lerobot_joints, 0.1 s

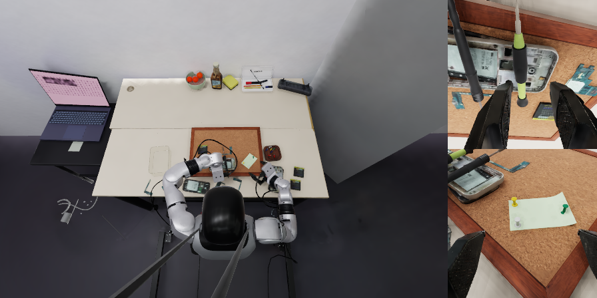R joints -8 -35 -3 -1 18 15 46, 311 -157 43, 67 64 -38, 70 -72 1, 82. L joints -84 36 -77 9 24 -14 -79, 317 55 67, 22 8 -97, -24 97 3, 32. Camera -46 -2 1002, 44 1 -90, 1 -100 -1
{"right_j1.pos": -7.8, "right_j2.pos": -34.8, "right_j3.pos": -2.9, "right_j4.pos": -1.1, "right_j5.pos": 18.3, "right_j6.pos": 15.0, "right_j7.pos": 46.4, "right_grip.pos": 100, "left_j1.pos": -84.4, "left_j2.pos": 36.4, "left_j3.pos": -77.1, "left_j4.pos": 8.8, "left_j5.pos": 23.7, "left_j6.pos": -13.5, "left_j7.pos": -79.3, "left_grip.pos": 39}

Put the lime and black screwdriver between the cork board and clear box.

{"right_j1.pos": -7.8, "right_j2.pos": -34.8, "right_j3.pos": -2.9, "right_j4.pos": -1.1, "right_j5.pos": 18.3, "right_j6.pos": 15.0, "right_j7.pos": 46.4, "right_grip.pos": 100, "left_j1.pos": -85.1, "left_j2.pos": 36.8, "left_j3.pos": -76.7, "left_j4.pos": 9.1, "left_j5.pos": 23.5, "left_j6.pos": -13.3, "left_j7.pos": -79.1, "left_grip.pos": 39}
